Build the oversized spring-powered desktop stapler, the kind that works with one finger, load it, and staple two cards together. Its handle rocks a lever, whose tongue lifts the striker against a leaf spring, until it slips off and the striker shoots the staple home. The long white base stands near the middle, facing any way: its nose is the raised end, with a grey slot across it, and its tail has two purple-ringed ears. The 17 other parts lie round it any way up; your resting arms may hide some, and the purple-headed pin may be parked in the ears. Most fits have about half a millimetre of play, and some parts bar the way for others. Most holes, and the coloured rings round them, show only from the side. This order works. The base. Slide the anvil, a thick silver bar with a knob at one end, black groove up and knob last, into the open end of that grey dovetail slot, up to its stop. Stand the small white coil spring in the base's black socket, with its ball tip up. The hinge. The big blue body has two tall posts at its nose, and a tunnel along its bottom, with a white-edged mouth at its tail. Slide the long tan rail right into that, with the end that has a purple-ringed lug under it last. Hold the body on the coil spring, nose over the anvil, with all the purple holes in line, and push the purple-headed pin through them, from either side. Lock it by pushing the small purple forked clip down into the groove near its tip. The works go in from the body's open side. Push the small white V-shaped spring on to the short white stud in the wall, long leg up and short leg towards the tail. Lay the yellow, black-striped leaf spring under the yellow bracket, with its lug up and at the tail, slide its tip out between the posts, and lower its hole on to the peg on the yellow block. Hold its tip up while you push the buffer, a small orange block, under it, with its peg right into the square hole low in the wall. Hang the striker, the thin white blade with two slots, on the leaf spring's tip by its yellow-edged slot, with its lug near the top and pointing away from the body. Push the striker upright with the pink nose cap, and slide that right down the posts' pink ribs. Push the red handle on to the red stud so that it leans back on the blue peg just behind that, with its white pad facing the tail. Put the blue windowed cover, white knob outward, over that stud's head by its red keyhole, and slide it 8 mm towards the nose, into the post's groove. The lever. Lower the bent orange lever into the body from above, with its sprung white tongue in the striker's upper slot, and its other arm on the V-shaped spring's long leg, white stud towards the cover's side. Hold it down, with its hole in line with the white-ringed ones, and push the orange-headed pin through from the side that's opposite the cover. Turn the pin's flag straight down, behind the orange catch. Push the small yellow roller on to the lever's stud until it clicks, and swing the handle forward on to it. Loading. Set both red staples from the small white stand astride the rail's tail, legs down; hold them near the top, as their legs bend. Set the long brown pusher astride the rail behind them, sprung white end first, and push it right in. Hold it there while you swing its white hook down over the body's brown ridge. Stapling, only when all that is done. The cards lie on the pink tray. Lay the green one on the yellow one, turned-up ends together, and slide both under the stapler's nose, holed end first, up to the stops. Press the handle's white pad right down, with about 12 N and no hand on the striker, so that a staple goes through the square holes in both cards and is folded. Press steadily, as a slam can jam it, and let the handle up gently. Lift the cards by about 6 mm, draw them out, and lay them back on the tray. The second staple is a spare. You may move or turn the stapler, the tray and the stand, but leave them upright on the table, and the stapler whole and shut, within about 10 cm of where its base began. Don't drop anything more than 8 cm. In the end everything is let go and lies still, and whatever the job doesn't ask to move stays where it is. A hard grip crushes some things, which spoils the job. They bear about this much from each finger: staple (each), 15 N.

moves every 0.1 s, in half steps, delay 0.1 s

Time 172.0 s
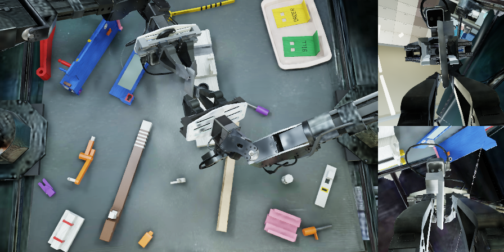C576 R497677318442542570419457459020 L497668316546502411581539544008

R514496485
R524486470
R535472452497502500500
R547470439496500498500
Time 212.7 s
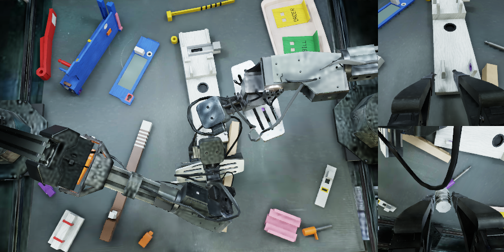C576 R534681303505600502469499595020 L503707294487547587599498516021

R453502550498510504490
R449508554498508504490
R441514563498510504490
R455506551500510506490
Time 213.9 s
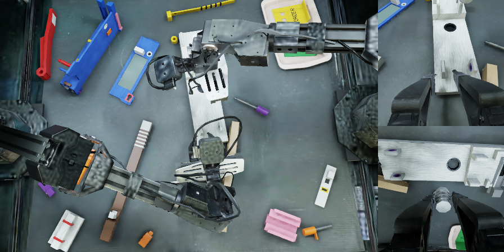C576 R515698324506600501483500599020 L503707294487547587599498516021

R476528527500506506490
R481528517500504506490
R482532516500504506490
R488526513500504506490
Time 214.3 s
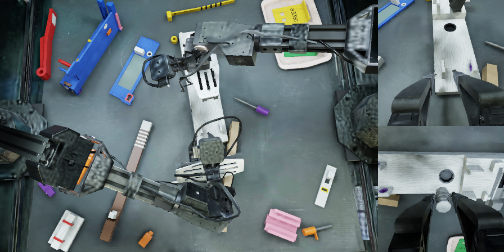C576 R513705326505600501485500599020 L503707294487547587599498516021

R494524514500504503490
R495510512
R498508510
R497508508
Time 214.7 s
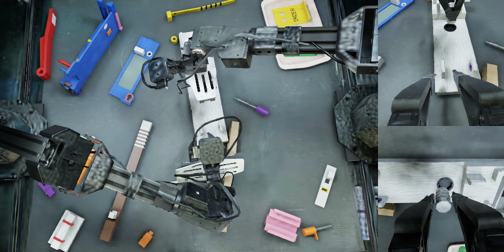C576 R512709326505600501486500599020 L503707294487547587599498516021

R497510508
R498510510
R500510508
R499508511
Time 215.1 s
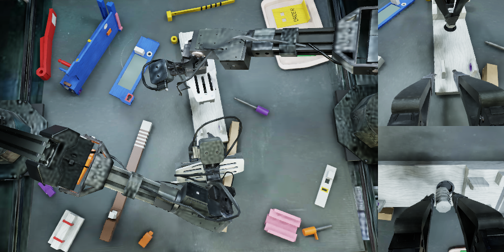C576 R512712326505600501486500599020 L503707294487547587599498516021

R498504510
R498496510
R498494510
R498492510
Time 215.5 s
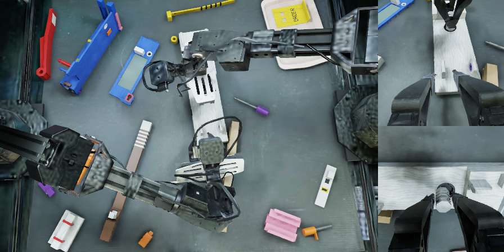C576 R512714326505600501486500599020 L503707294487547587599498516021

R498492510
R498494510
R498494507
R498494504
R497494500
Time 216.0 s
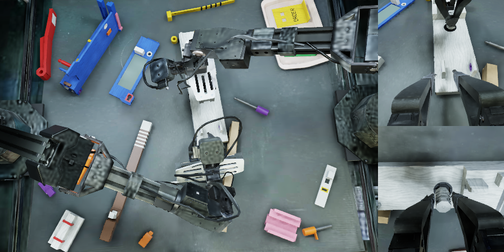C576 R512714328505600501487500599020 L503707294487547587599498516021

R497494500
R497494500
R497494500
R497494500
R497494500
R497494500
R497494500
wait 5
L499506511
L498508518
L496512525
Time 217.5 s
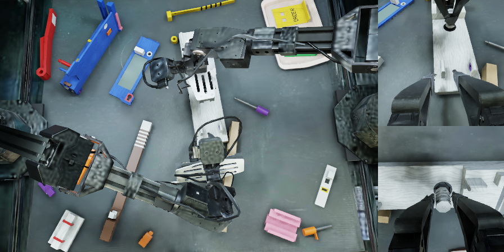C576 R512713328505600501487500599020 L503708294488547587599498515021

L496508528
L497502527
L497496527
L497496527
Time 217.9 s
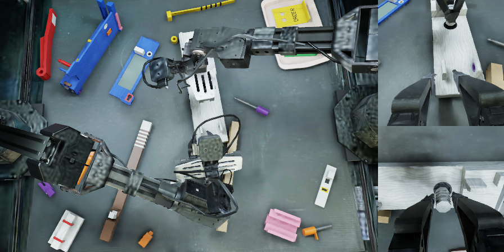C576 R512713328504600501487500599020 L502710296488547587599499515021

L497496527
L500494527
L499488520
L499486514
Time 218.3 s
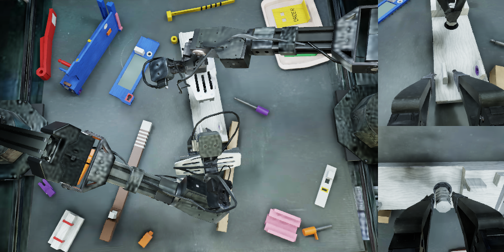C576 R512713328504600501487500599020 L502712298487547587599499515021

L499484511
L501482510
L501482510
L500486508
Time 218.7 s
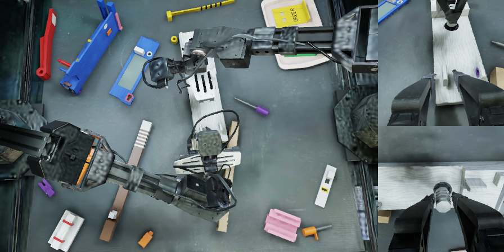C576 R512713328504600501487500599020 L502711299488547587599499515021

L501492507
L501496504
hold
hold
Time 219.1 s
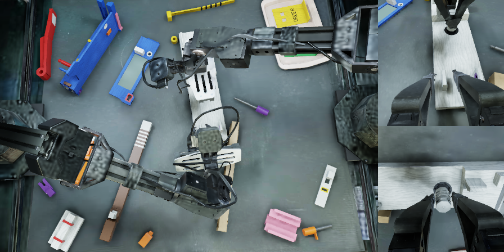C576 R512713328504600501487500599020 L502710300487547587599498515021

hold
L499500499500498500479
L499500499500498500479
L500498500500498500490
L501500501500500500494
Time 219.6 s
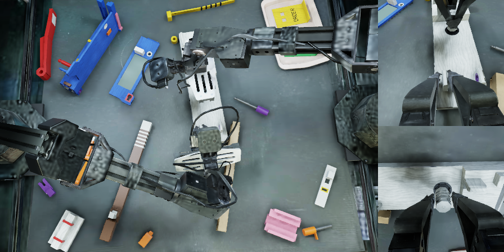C576 R512713328504600501487500599020 L502710300487547587599498516006

L503498500500500500494
L501500499500500500494
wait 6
R501504501501496501490
R501508501501492501490
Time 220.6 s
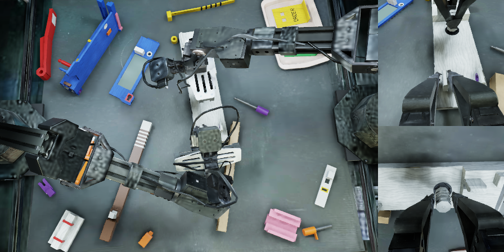C576 R512713328504600501487500599020 L502710300487547587599498516006

R501508501500494500490
R506508500
R506506500
R507506499
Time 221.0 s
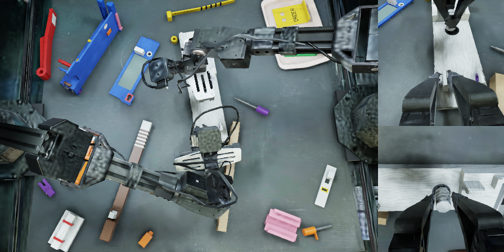C576 R511713328503600501484499599020 L502710300487547587599498516006

R507508499
R507508499
R506506500
R506504500
R503504500
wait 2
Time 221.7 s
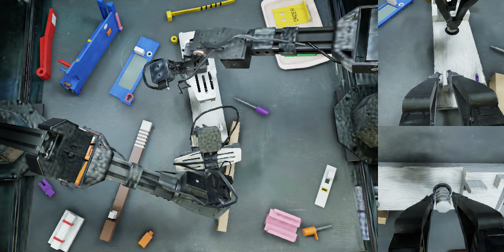C576 R512714328504600501484499599020 L502710300487547587599498516006

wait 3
R500504497501498499490
R501508499501496499490
R502510496
R500512497
R502512496
R501512499
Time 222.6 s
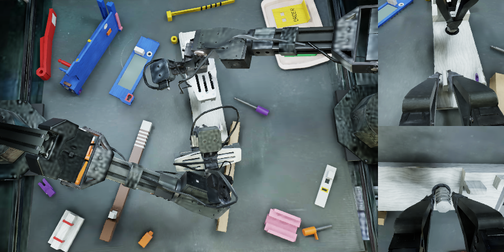C576 R512714328503600502483499599020 L502710300487547587599498516006

R501512499
R502512496
R502510496
R502510496
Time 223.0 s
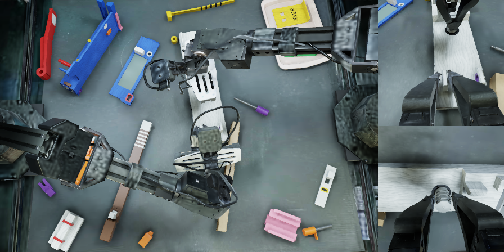C576 R512715328503600502483499599020 L502710300487547587599498516006

R502510496
R501508499
R501506499
R501506499
R500506500
hold
hold
hold
hold
hold
R500504497
R500504497
hold
R501504499
hold
hold
R500504497
R500504497
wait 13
R500498500
R500492500
R500486500501498499490
R500482500
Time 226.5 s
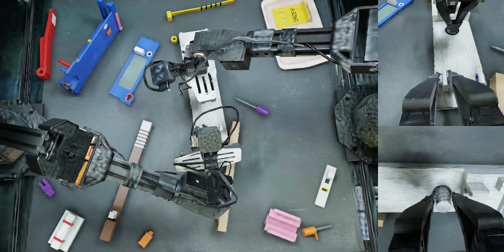C576 R512715328504600502483499598020 L502710300487547587599498516006

R499482499
R497484500
R497484500
R497484500
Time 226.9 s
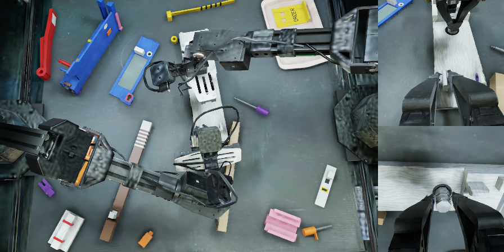C576 R512715328505600502482499598020 L502710300487547587599498516006

R497486500
R497484500
R497488500
R497488500
R494490500
R494490500
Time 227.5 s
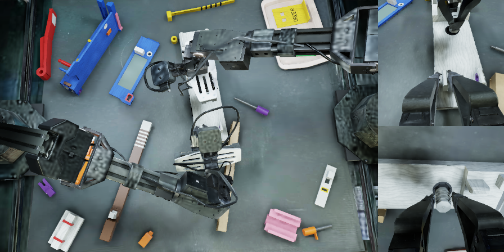C576 R513714328506600502482499598020 L502710300487547587599498516006

R494494500
R496496501
R494496500
R497498500
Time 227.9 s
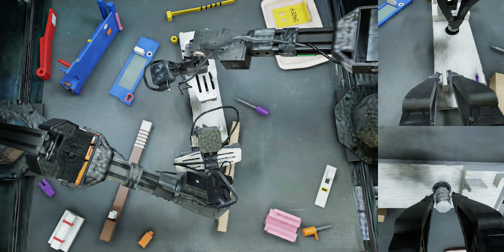C576 R512713328505600503482498598020 L502710300487547587599498516006

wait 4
R500504500
R501506501500496503490
R501506501
R504506499
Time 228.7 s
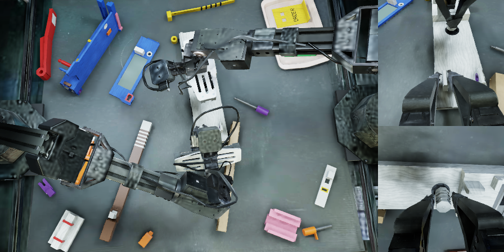C576 R511713329502600503480497598020 L502710300487547587599498516006

R508506500
R508508500
R506506500
R504502499
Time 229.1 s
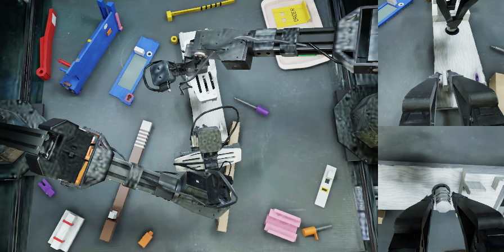C576 R512714328503600503480498598020 L502710300487547587599498516006

R503502500
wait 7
R503504500
R501508501
R500508500
R500510500
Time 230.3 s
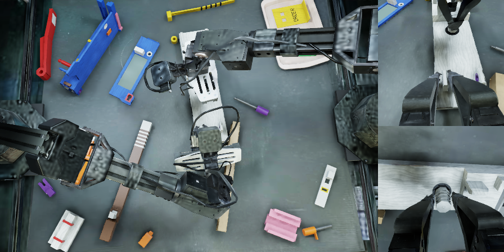C576 R512714328503600503480498598020 L502710300487547587599498516006

R500512500
R501512499
R501512499
R501510499
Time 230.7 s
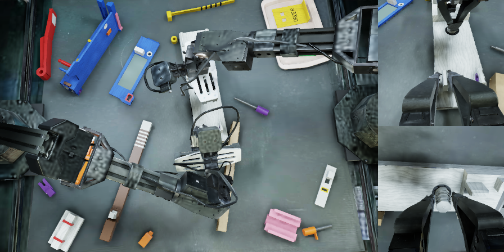C576 R512715328502600503480498598020 L502710300487547587599498516006

R501510499
R501510499
R503510500
R501508501
R501508499
R501508499
R501504501
hold
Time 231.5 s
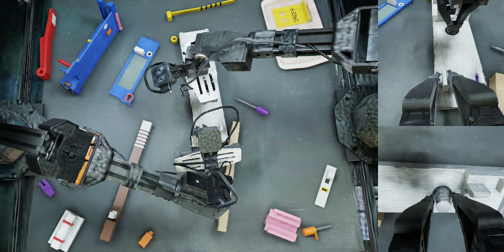C576 R512716328503600503480498598020 L502710300487547587599498516006

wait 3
R500500500499498499514
R500500500499498499513
R500500500500500500511
R496498501
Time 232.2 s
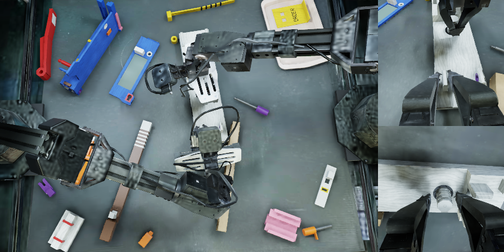C576 R513716328504600502479499598031 L502710300487547587599498516006

R496480501
R497464500
R496450501
R491438502
